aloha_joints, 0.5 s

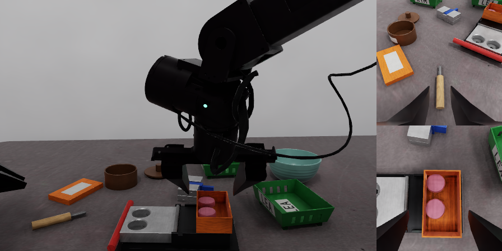R joints 57 92 64 -46 26 59, 244 -64 94, 49 -4 -87, -10 -100 -1, 69. L joints 18 85 42 -29 59 71, 297 250 92, 41 -77 -49, -88 -48 0, 24. Camera -224 4 307, 97 -7 -23, -7 -100 0
[0.319, 1.476, 0.728, -0.513, 1.029, 1.238, 0.26, 0.998, 1.603, 1.112, -0.804, 0.458, 1.035, 0.75]

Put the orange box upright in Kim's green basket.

[0.319, 1.476, 0.728, -0.513, 1.029, 1.238, 0.27, 0.996, 1.610, 1.111, -0.808, 0.473, 1.034, 0.77]
